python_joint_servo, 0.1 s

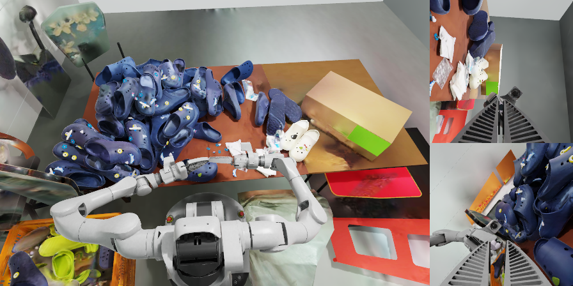R joints -62 -56 -16 -96 77 -45 61, 440 -61 251, 12 99 -2, 63 -9 -77, 25. L joints 8 78 102 -122 -147 18 -27, 437 -30 254, 36 -93 -4, 8 -1 100, 5. Camera -146 -40 1298, 55 -4 -84, -7 -100 -1
right.servo_j([-1.074, -0.972, -0.274, -1.667, 1.340, -0.789, 1.056])
right.gripper.move(0.025)
left.servo_j([0.143, 1.370, 1.780, -2.122, -2.560, 0.305, -0.477])
left.gripper.move(0.005)

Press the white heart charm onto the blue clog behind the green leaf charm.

right.servo_j([-1.081, -0.976, -0.271, -1.667, 1.343, -0.785, 1.067])
right.gripper.move(0.027)
left.servo_j([0.140, 1.370, 1.779, -2.124, -2.561, 0.311, -0.474])
left.gripper.move(0.001)
